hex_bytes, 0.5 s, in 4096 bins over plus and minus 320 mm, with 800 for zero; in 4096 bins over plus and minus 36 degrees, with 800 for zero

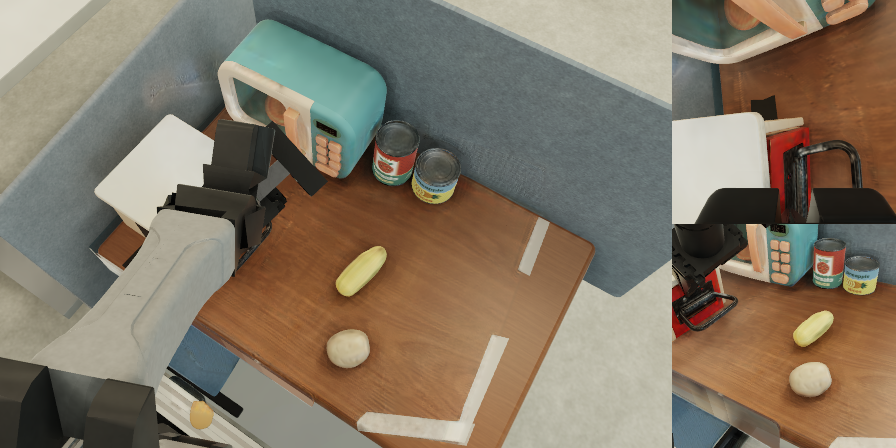R -160 671 328, -14 83 54, 67 48 -57, 1. Camera 747, 0 90 44, 100 0 0

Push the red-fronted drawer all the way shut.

80D8257DC80E7F37FA72E
